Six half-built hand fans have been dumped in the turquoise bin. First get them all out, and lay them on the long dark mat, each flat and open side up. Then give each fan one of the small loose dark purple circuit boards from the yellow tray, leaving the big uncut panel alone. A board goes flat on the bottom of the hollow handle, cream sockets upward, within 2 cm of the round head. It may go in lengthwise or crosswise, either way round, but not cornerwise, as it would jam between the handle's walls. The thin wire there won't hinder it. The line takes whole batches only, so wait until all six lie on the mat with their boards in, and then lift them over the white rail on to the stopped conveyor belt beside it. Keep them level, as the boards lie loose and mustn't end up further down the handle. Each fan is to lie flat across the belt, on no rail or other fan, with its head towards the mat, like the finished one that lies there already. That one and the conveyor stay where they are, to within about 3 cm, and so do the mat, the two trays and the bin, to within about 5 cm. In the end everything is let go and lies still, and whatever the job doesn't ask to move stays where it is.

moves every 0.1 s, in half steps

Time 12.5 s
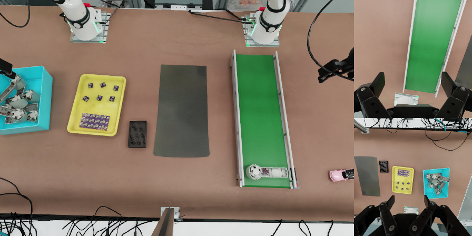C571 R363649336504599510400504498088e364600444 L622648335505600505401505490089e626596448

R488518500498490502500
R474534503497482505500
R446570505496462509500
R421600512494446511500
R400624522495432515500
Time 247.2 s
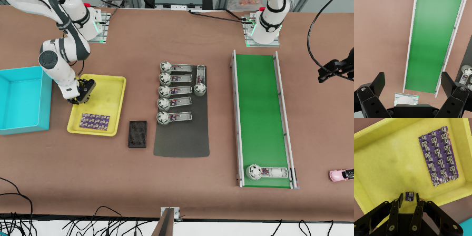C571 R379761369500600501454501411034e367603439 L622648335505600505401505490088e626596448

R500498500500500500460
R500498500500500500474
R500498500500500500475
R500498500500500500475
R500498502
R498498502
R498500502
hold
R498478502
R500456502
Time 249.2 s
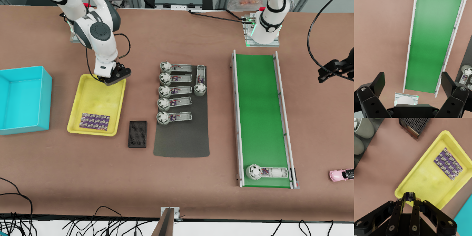C571 R423740384486599499415488448025e378597456 L622648335505600505401505490088e626596448

R665488559495560517490
R669494558495560517490
R671498558493560518490
R673498557493560518490
R673500557493552518490
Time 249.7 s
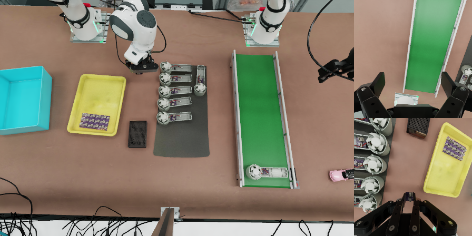C571 R454738396477597499404477486025e389602450 L622648335505600505401505490088e626596448

R674500557495546515490
R676502557498532513490
R677504559502520510490
R666506555504510507490
R657506552505504505490
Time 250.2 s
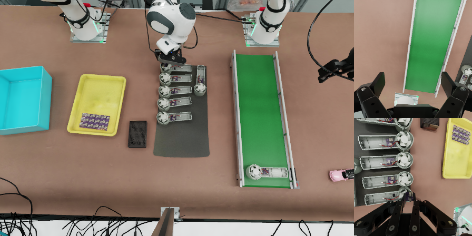C571 R483738406472596499404472504025e405612443 L622648335505600505401505490088e626596448

R618524540505502503490
R585538528505500503490
R545544513505500503490
R519540504505500505490
R506522501
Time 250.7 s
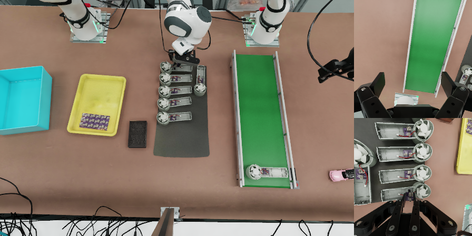C571 R499746411472596500404472504025e417624440 L622648335505600505401505490088e626596448

R504504501
R505490503
R503484505
R501484506
R500486508
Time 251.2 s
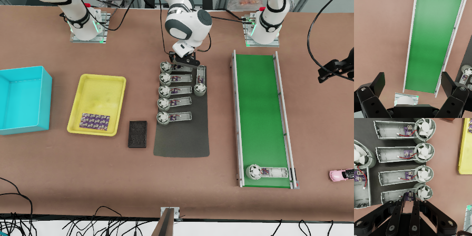C571 R499748410471596501404471505025e418625439 L622648335505600505401505490088e626596448

R500486508
R500486508
R500488508
R499488506
R497490507
R497490507
R497490507
R497490507
R497490507
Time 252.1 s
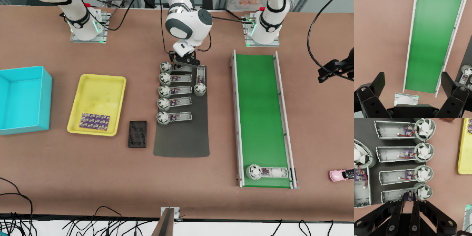C571 R499747411471596501404471505025e418625439 L622648335505600505401505490088e626596448

R499490506
R501492506
R501494504
R499496504
R499496504
R499496504
R499496504
R499496504
R499496504
R499496504
R499496504
R499496504
R499496504
R499496504
R498498502
